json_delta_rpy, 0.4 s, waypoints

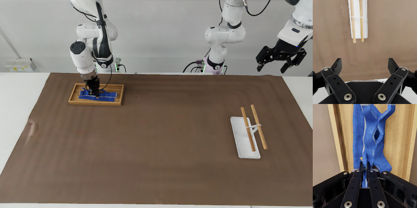R 360 -386 31, -2 1 -100, -100 9 2, 9. L 523 413 383, -2 -1 -100, -8 -100 1, 89. Camera 1057 -42 879, -59 1 -80, 0 100 1

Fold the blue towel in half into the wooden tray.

{"right": {"position": {"x": 7.8, "y": -2.8, "z": -2.0}, "rotation": {"roll": -0.5, "pitch": -1.3, "yaw": 1.6}, "grip": 0.00}}
